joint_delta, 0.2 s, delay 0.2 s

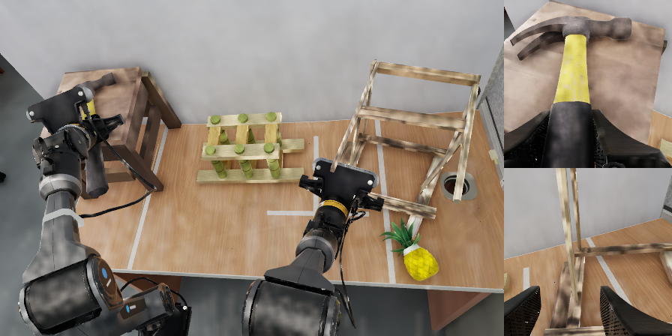R joints -11 74 -13 9 -28 -1, 308 -224 121, 87 -21 -45, -28 -96 -9, 50. L joints 26 68 -59 -4 30 2, 336 317 268, 70 35 -62, 45 -89 1, 32. Camera -118 -200 862, 50 21 -84, 11 -98 -18

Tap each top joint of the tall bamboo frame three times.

R500500500500500500501 L500516528508457500528
